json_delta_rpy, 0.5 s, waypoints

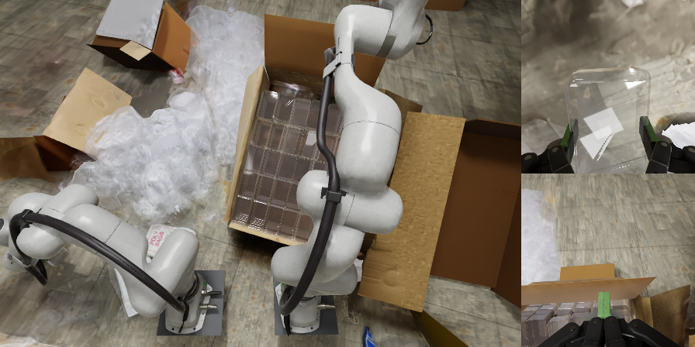R 654 -420 919, 73 -19 -66, -27 -96 -2, 0. L 170 879 116, 3 3 -100, 85 -52 1, 73. Camera -196 -41 1380, 54 -2 -84, 0 -100 2

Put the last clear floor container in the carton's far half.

{"right": {"position": {"x": -0.1, "y": -0.1, "z": 0.1}}, "left": {"position": {"x": 106.4, "y": -119.7, "z": 132.5}, "rotation": {"roll": -0.5, "pitch": 0.9, "yaw": -10.4}, "grip": 0.50}}
